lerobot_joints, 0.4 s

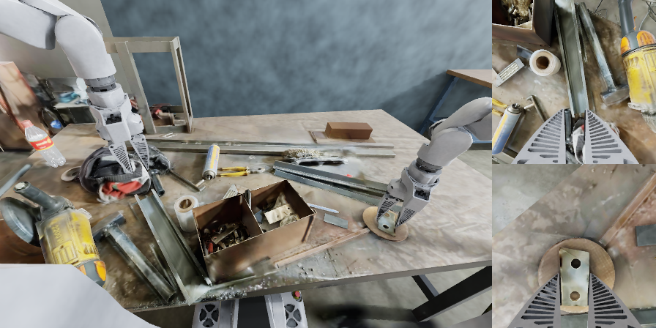R joints 19 -61 -143 -67 -25 49 32, 202 -481 28, -1 0 -100, 50 87 0, 49. L joints -53 55 153 -93 -5 -36 -61, 241 350 234, 4 3 -100, -50 87 0, 34. Base. Camera -222 24 620, 78 0 -63, 0 -100 1
{"right_j1.pos": 18.8, "right_j2.pos": -61.4, "right_j3.pos": -143.2, "right_j4.pos": -67.1, "right_j5.pos": -24.7, "right_j6.pos": 49.2, "right_j7.pos": 31.9, "right_grip.pos": 41, "left_j1.pos": -52.5, "left_j2.pos": 55.0, "left_j3.pos": 152.8, "left_j4.pos": -93.5, "left_j5.pos": -4.5, "left_j6.pos": -36.2, "left_j7.pos": -61.2, "left_grip.pos": 28, "forward.pos": 0.0, "left.pos": 0.0, "turn_left.pos": 0.0}

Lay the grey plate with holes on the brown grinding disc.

{"right_j1.pos": 18.7, "right_j2.pos": -61.3, "right_j3.pos": -143.0, "right_j4.pos": -67.1, "right_j5.pos": -24.8, "right_j6.pos": 49.1, "right_j7.pos": 31.9, "right_grip.pos": 30, "left_j1.pos": -52.5, "left_j2.pos": 55.0, "left_j3.pos": 152.8, "left_j4.pos": -93.5, "left_j5.pos": -4.5, "left_j6.pos": -36.2, "left_j7.pos": -61.2, "left_grip.pos": 29, "forward.pos": 0.0, "left.pos": 0.0, "turn_left.pos": 0.0}
